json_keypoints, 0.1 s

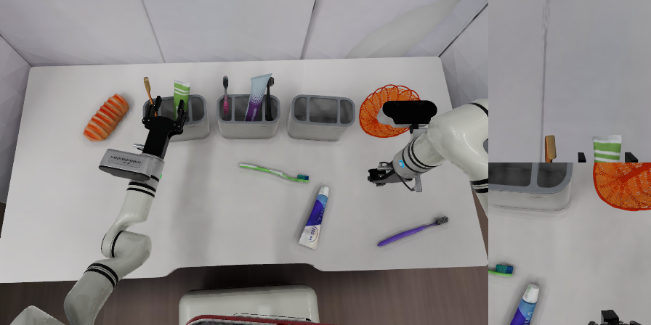R 342 -297 112, 1 1 -100, 0 -100 -1, 0. L 520 182 154, 97 -21 -7, -21 -98 3, 48. Camera 151 21 877, 30 -1 -95, -2 -100 1
{"right": {"points": [341.6, -297.3, 231.8, 342.2, -286.6, 111.8, 342.3, -306.6, 111.7]}, "left": {"points": [402.8, 207.7, 162.8, 512.5, 148.9, 155.4, 526.9, 215.3, 153.4]}}

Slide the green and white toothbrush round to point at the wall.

{"right": {"points": [341.8, -297.3, 231.9, 342.5, -286.6, 111.9, 342.6, -306.6, 111.8]}, "left": {"points": [365.0, 220.0, 186.0, 475.0, 161.6, 177.4, 489.1, 229.1, 175.3]}}
